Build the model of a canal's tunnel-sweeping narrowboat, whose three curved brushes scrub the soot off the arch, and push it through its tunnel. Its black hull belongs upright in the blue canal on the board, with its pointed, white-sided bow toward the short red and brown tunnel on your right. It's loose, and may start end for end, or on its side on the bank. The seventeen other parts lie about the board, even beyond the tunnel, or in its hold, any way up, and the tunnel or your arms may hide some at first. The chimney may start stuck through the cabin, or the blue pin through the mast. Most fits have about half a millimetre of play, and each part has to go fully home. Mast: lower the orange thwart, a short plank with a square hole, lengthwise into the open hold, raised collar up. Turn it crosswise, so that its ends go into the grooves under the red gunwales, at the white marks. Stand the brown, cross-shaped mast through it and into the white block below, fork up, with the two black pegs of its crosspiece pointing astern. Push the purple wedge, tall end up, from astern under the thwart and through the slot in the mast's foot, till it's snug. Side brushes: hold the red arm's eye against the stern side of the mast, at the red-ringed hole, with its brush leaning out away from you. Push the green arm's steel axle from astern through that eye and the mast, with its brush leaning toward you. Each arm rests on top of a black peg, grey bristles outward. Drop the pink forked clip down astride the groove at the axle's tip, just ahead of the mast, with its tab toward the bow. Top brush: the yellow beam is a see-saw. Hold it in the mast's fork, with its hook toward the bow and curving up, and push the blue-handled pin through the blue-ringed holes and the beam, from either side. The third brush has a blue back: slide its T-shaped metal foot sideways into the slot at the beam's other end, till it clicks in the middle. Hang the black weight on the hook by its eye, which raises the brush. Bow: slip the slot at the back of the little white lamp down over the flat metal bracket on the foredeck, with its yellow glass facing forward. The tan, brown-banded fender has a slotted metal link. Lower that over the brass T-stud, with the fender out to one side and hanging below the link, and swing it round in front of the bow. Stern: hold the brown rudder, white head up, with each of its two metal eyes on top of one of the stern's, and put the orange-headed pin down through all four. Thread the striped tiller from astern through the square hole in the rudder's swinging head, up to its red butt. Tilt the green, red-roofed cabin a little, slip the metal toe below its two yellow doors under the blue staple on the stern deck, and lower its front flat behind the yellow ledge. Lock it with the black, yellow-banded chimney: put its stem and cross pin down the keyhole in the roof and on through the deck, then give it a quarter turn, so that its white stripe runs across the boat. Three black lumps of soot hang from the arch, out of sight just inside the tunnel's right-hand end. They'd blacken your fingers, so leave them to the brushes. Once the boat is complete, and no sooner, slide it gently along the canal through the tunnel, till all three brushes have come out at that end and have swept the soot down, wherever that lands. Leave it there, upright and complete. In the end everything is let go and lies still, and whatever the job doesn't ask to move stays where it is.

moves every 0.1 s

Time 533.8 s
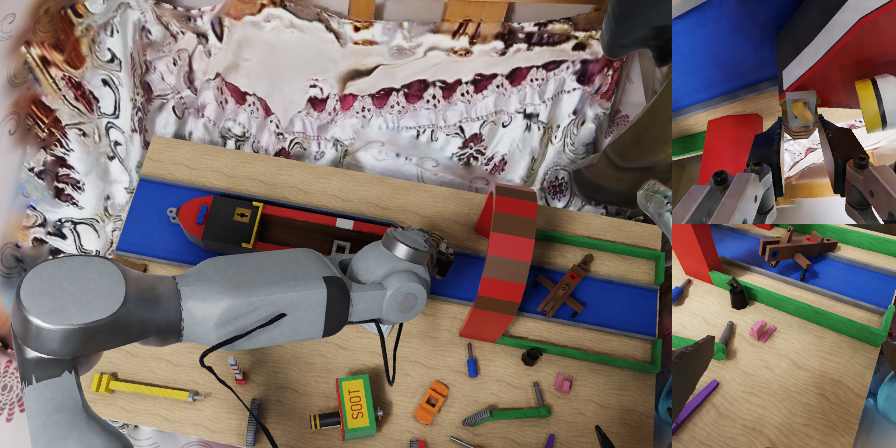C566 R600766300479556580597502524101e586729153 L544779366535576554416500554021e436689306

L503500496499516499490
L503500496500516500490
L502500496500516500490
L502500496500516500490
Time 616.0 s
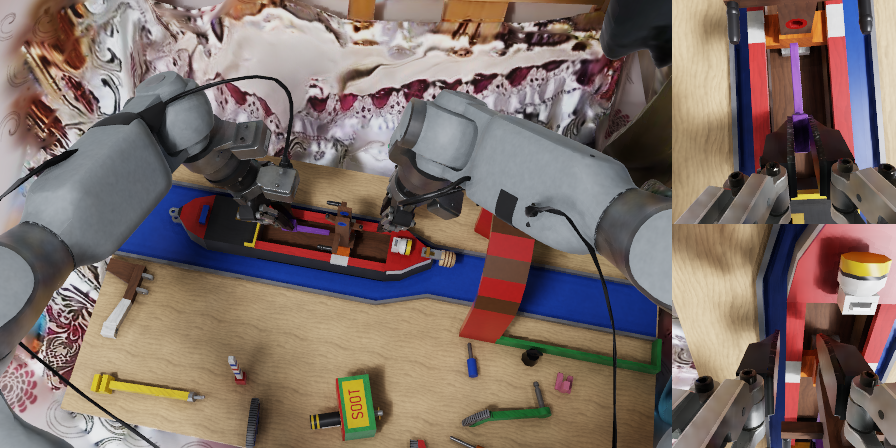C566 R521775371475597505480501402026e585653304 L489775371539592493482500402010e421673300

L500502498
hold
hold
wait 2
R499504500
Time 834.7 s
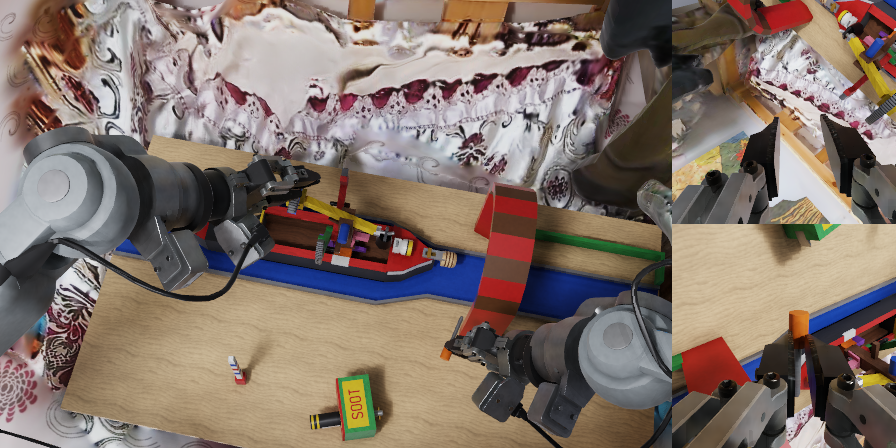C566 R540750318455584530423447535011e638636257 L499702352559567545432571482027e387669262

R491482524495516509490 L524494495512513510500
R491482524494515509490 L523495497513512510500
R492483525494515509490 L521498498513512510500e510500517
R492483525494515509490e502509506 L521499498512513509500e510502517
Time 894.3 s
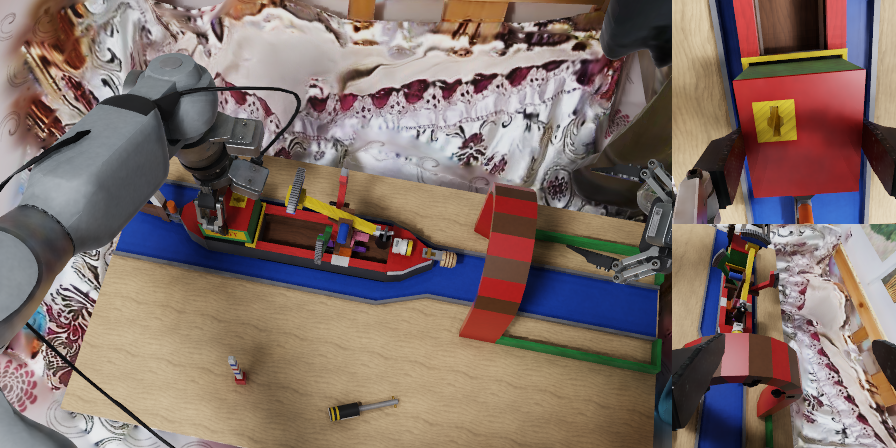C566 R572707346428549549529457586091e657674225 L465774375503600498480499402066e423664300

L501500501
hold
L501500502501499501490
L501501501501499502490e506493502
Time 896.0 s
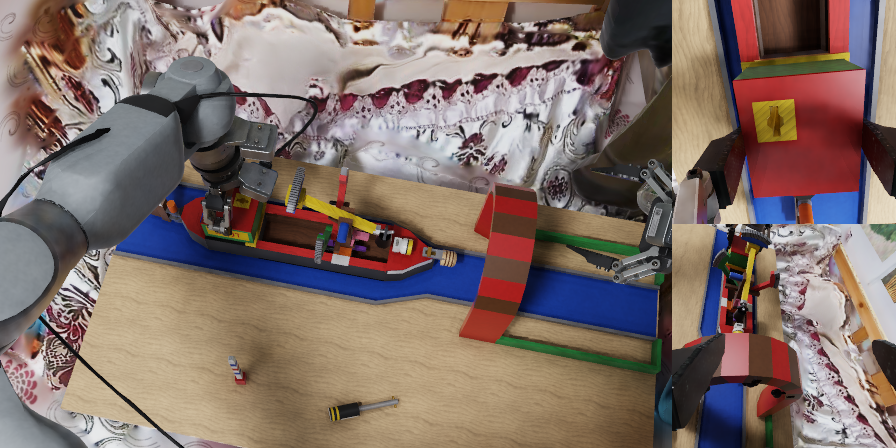C566 R572707346428549549529457586091e657674225 L466775375498600500480499402066e426662302

L500500500500500500516
L500500500500500500514
L500501499500500500505
hold
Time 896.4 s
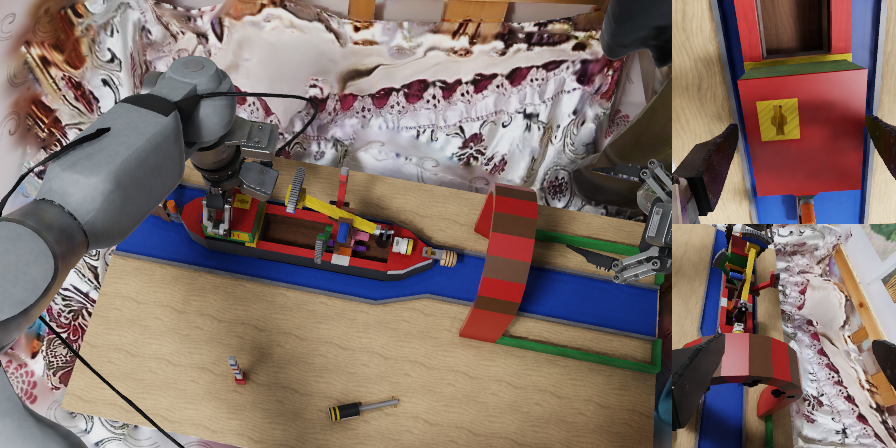C566 R572707346428549549529457586091e657674225 L466774375498600500480500402080e426662302

hold
hold
L499496499
L499491500
L499484501
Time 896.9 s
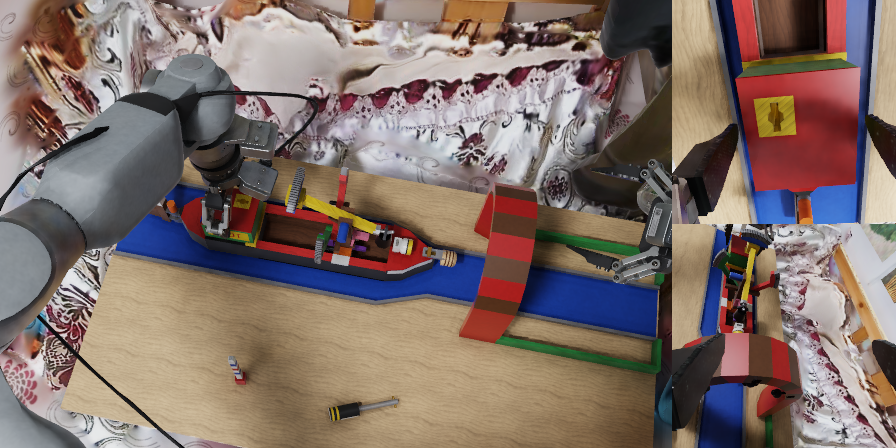C566 R572707346428549549529457586091e657674225 L466772375498600500480499402081e426661301

L500480501
L500481501
L501484501
L501492501
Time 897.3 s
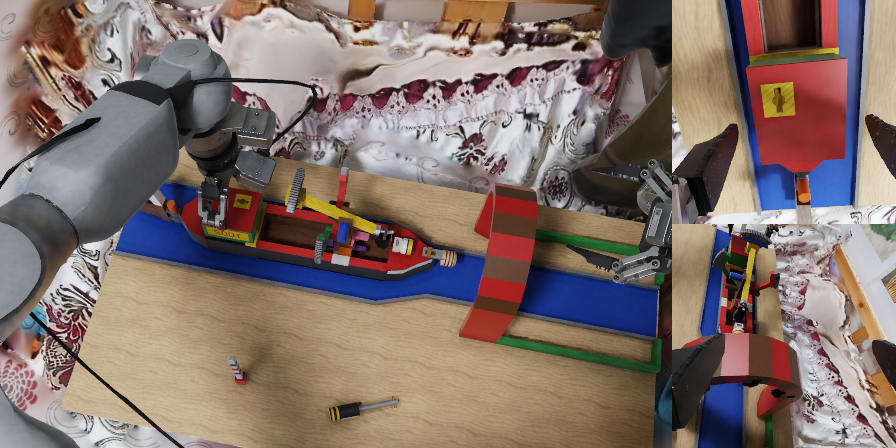C566 R572707346428549549529457586091e657674225 L466766375498600500480500402081e425658300

L501497501
hold
hold
L502491496500499497500
L504484492500498495500
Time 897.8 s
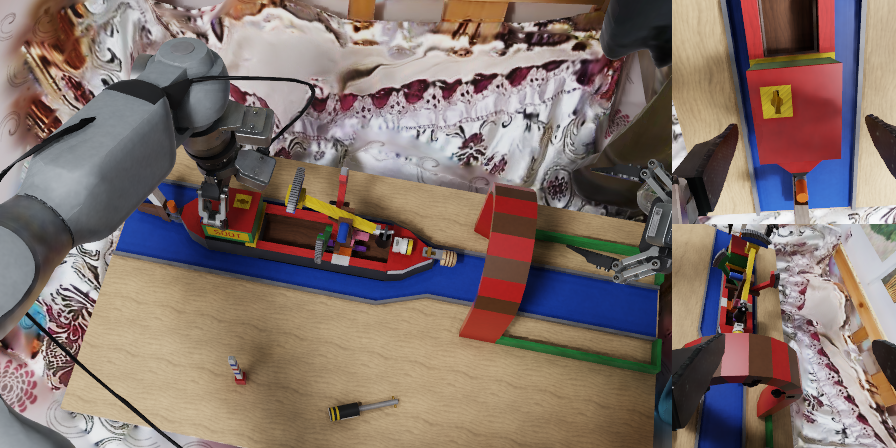C566 R572707346428549549529457586091e657674225 L466764374500600500481500402081e423657298

L507470480500496491500
L512463467500495487500
L512467465501496487488
L512477466500497489488
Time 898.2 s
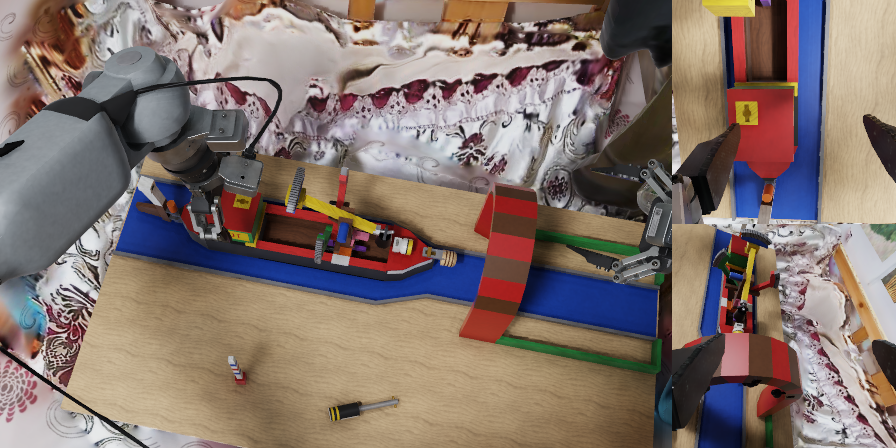C566 R572707346428549549529457586091e657674225 L470752363516599501489503401075e410653288

L512482466500497490491
L507488479500498494500
L508491477500499494486
L510492470500498492487
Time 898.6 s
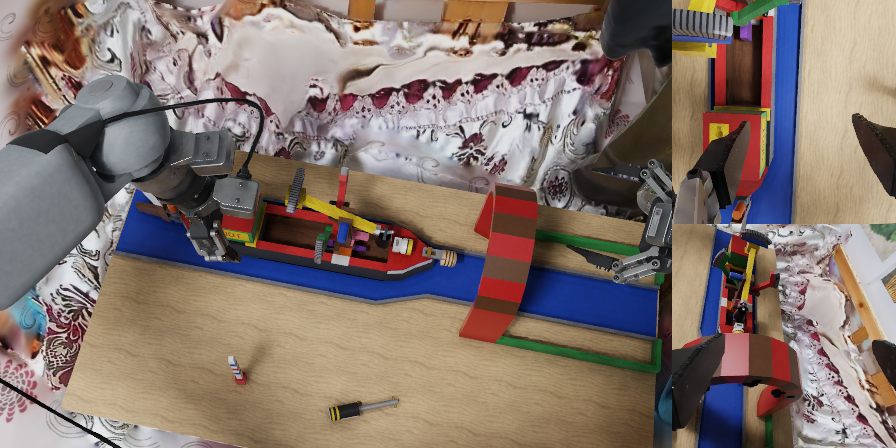C566 R572707346428549549529457586091e657674225 L473747353527596502493504400062e401653279

L510492464500497491490
L508494475500498494500
L509497475500498494486
L511498470500497492487
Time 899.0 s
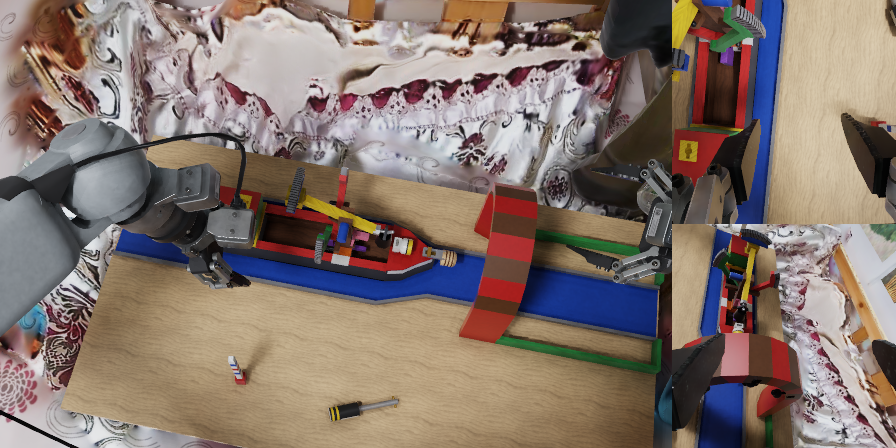C566 R572707346428549549529457586091e657674225 L477745342536593503498504400049e393657269

L511500462500497491491
L508500474500499494500
L509503475500499494489
L511506471500497492489
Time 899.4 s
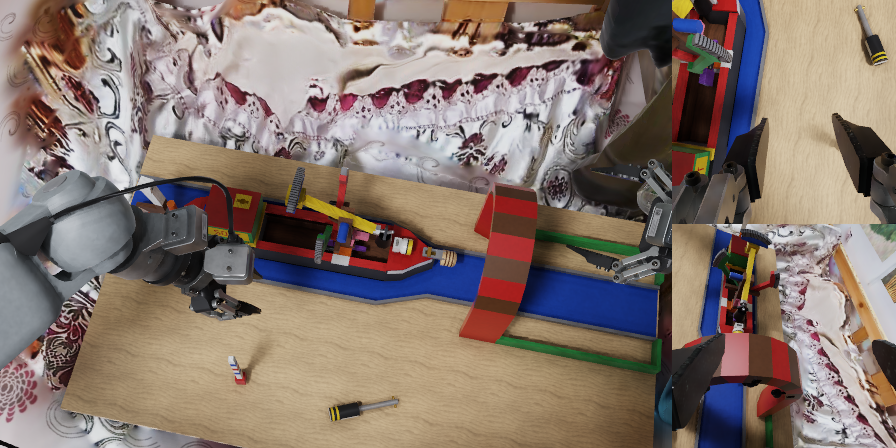C566 R572707346428549549529457586091e657674225 L481746331545589506502505400039e387662258

L512510462499497491492
L508508473499499494500
L509511474499498494500
L512515473500497492500
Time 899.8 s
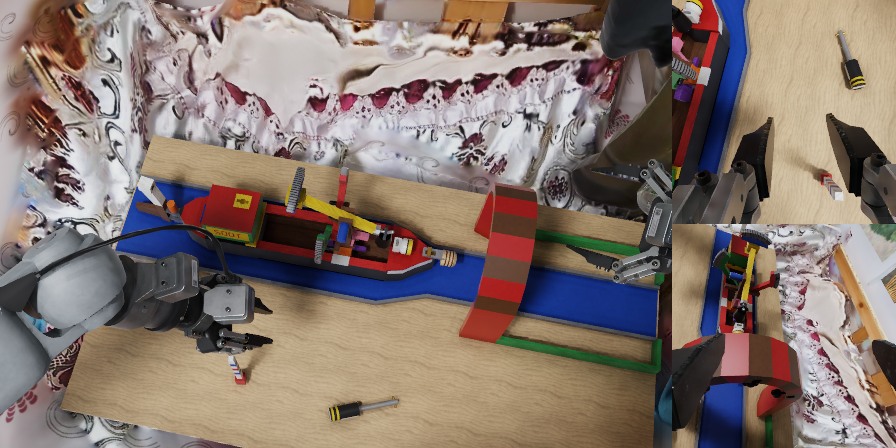C566 R572707346428549549529457586091e657674225 L484749322554584509507506400034e382668248

L513521464499497491500
L509514475499498494500
L509517478498498494500
L512522479499497492500
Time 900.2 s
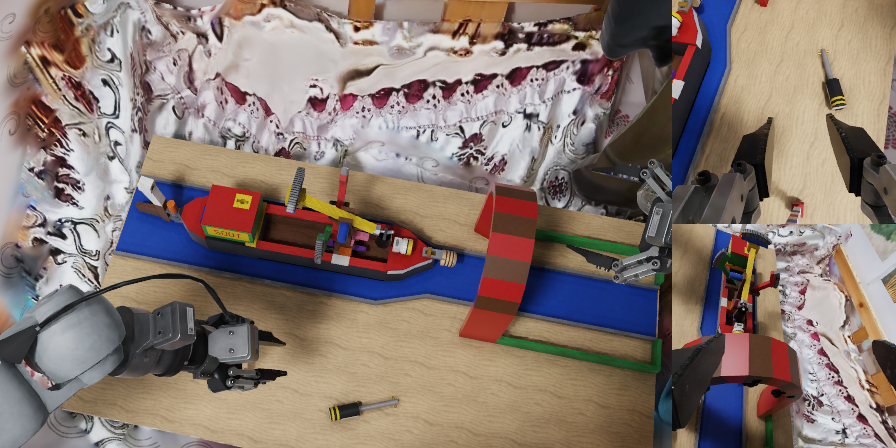C566 R572707346428549549529457586091e657674225 L489755313562577511511505401034e380673240

L513530471498497491500
L508520479498498494500
L508522483498498495500
L511527488500497493500
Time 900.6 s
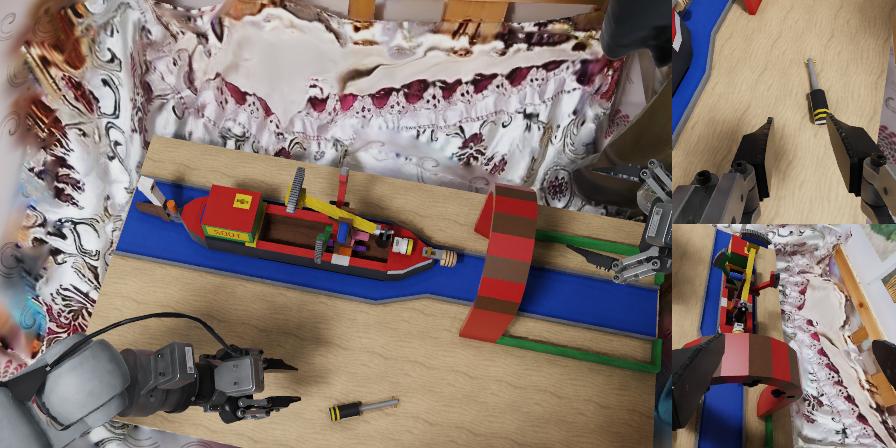C566 R572707346428549549529457586091e657674225 L493763307570570514516504401034e379675238

L512535481498497492500
L507526486498498495500
L505523491498498497500e502508509
L506521496499498496500e502509512
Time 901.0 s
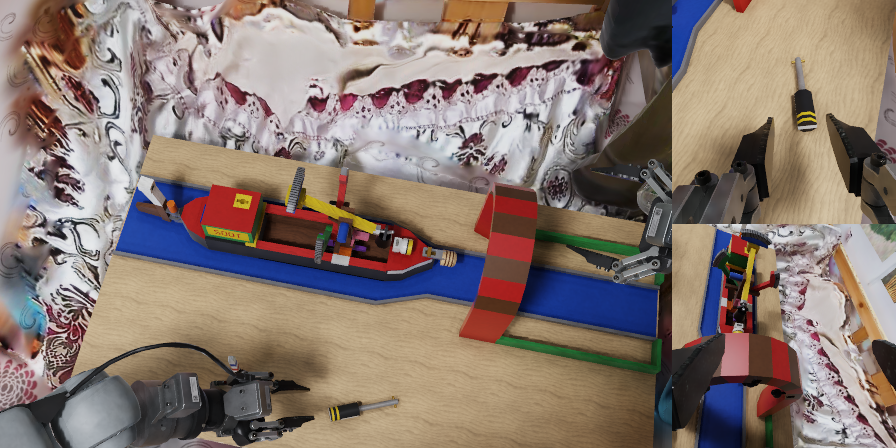C566 R572707346428549549529457586091e657674225 L497773303575565516519502402034e380677241

L505521496499499496500
L503518497499499497500
L503515497
L502512497499499499500
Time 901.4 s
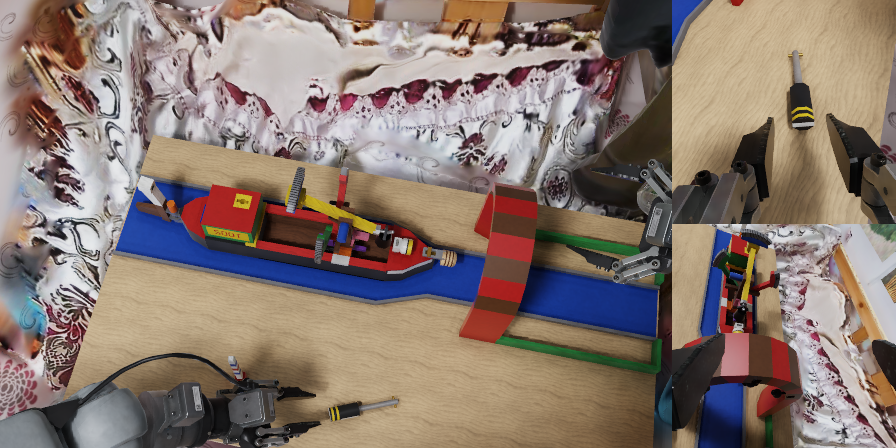C566 R572707346428549549529457586091e657674225 L499779303577562517521501402034e381679246

L503508498
L502508498499499499500
L503508498
L502509499
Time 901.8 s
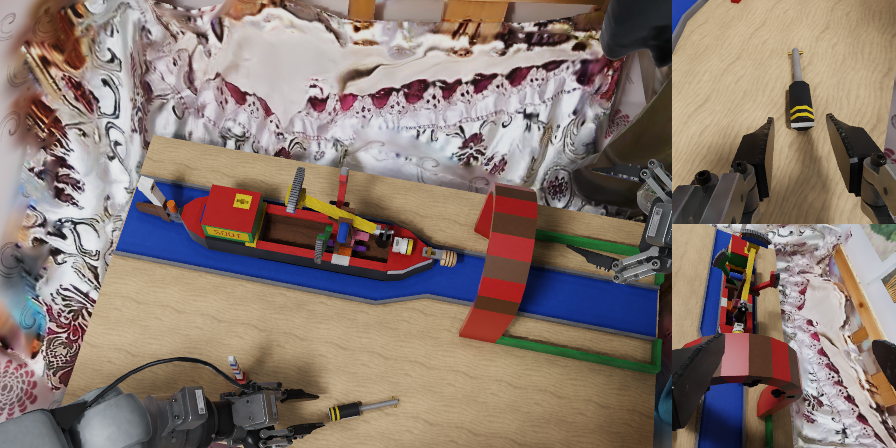C566 R572707346428549549529457586091e657674225 L500781303578561517522500402034e382680249

L503508499500500499500
L502505499
L500504498
L500502499
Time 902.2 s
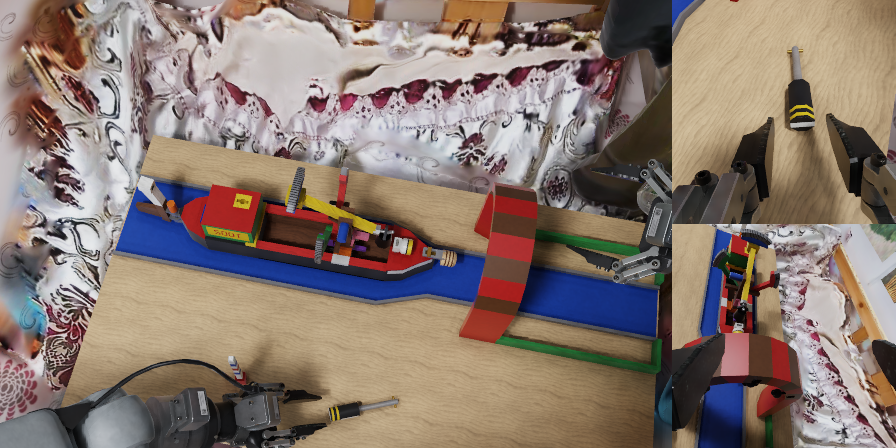C566 R572707346428549549529457586091e657674225 L501783303578560518522500402034e382681250

L500502499
L500501498
hold
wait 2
L503503500
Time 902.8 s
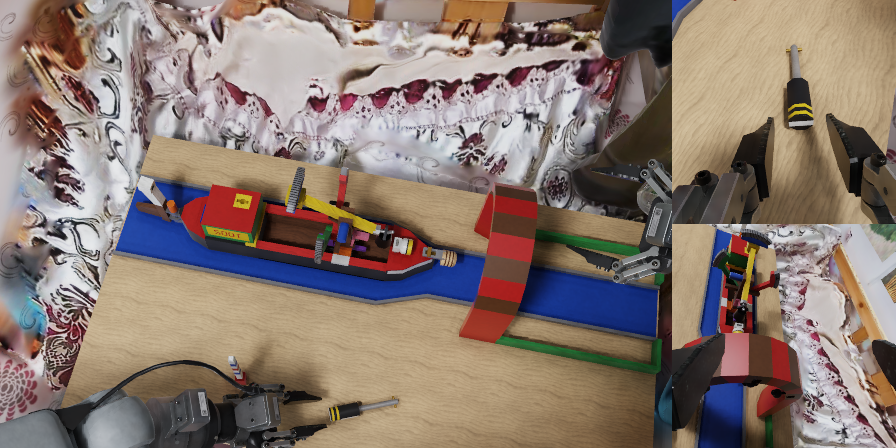C566 R572707346428549549529457586091e657674225 L501783303578560518522500402034e382681251

L507505501
L510507501
L509507502
L508506502
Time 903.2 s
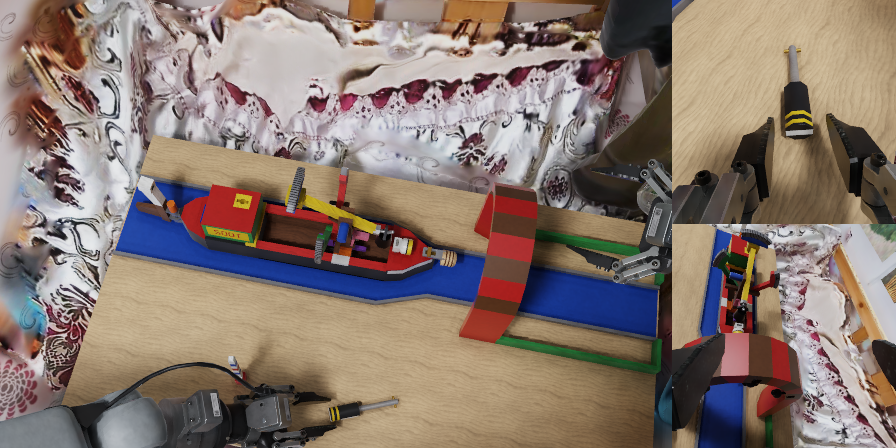C566 R572707346428549549529457586091e657674225 L504786303578560517522500402034e384682255

L506505502
L504502502
L504502503
L505502503
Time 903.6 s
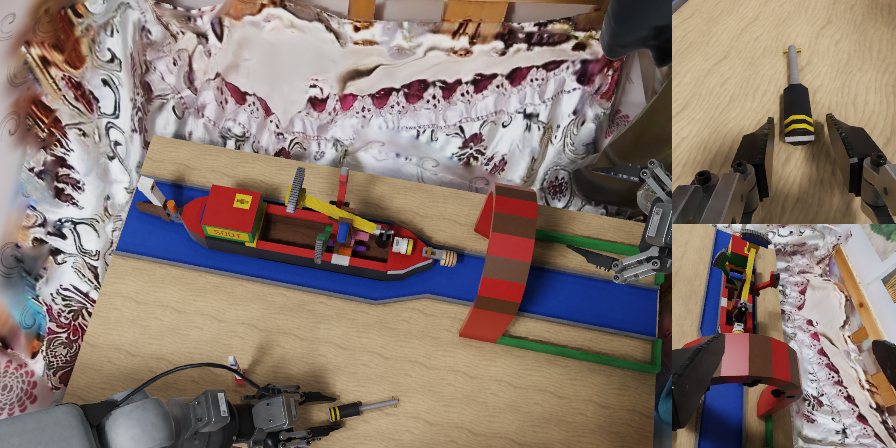C566 R572707346428549549529457586091e657674225 L506787303578560517522500402034e385683258

L506503503
L505503503
L503502502500500500466
L501500502500500500466
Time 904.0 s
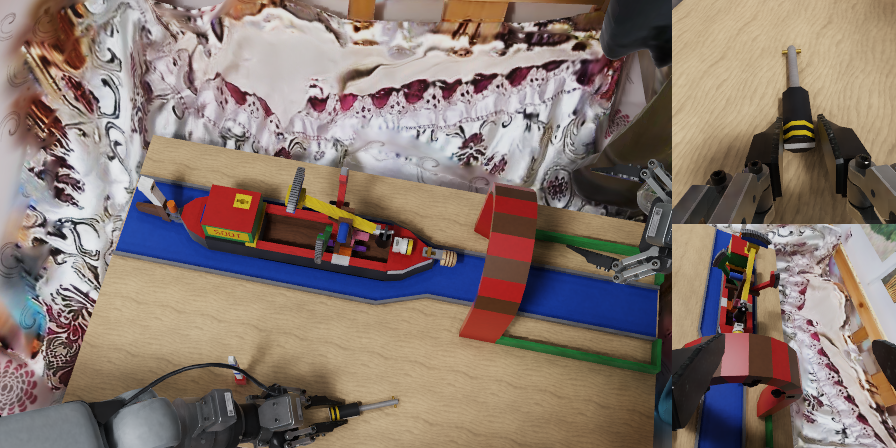C566 R572707346428549549529457586091e657674225 L508788303578560517522500402021e386684260

L500499502500500500478
L500499502500500500483
L500499502500500500483
L500499503500500500483
L500499502
